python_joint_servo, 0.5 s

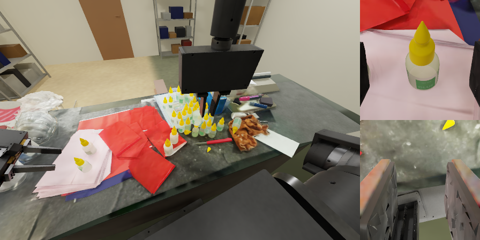R joints 64 85 118 70 -15 89 41, 349 -213 232, -1 0 -100, -28 -96 0, 21. L joints -54 48 86 -94 -16 -71 -59, 466 243 113, -9 -83 -55, -99 12 0, 48. Torso joints 501. Base. Head -25 45. Camera 142 -32 460, 64 -30 -71, -42 -91 0
right.servo_j([1.124, 1.490, 2.061, 1.216, -0.265, 1.561, 0.708])
right.gripper.move(0.021)
left.servo_j([-0.942, 0.838, 1.493, -1.635, -0.278, -1.236, -1.034])
left.gripper.move(0.048)
torso.move(0.501)
base.move(0.000, 0.000, 0.000)
head.move(-0.436, 0.783)

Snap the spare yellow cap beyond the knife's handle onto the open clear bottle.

right.gripper.move(0.020)
left.servo_j([-0.963, 0.833, 1.501, -1.618, -0.270, -1.265, -1.049])
left.gripper.move(0.050)
head.move(-0.434, 0.783)
